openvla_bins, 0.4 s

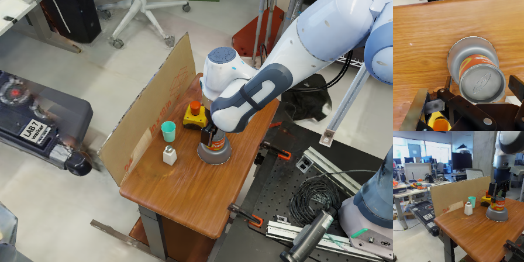R 61 15 1128, 0 59 81, -50 70 -51, 88. Camera 1013, 0 -59 -81

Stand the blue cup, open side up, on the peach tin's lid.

87 100 112 128 128 127 241
